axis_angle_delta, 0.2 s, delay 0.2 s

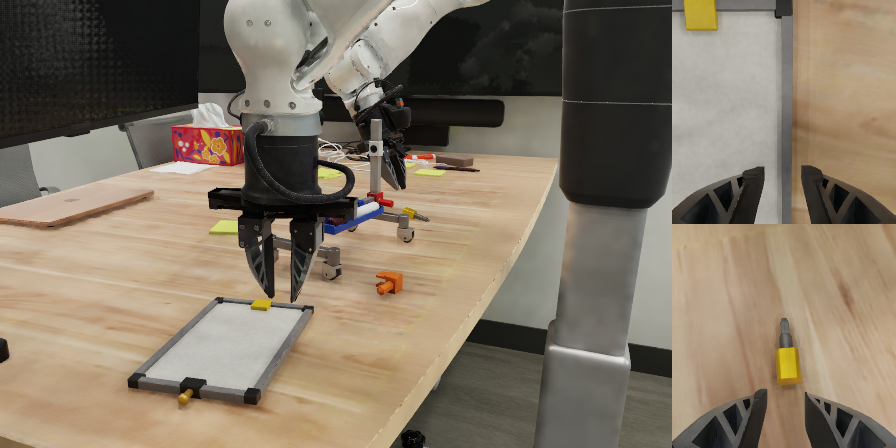R 358 -166 68, -45 8 -89, 21 98 -2, 20. L 289 428 79, 1 1 -100, -98 -19 -1, 21. Camera 28 880 294, 39 -88 -27, -91 -40 0

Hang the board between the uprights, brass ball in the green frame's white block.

right position: 0.0 0.3 -0.1; rotation: 0.80 -0.58 0.18 0.2; gripper: 1.9
left position: 0.0 0.0 0.0; rotation: -0.38 -0.25 -0.89 0.1; gripper: 2.1
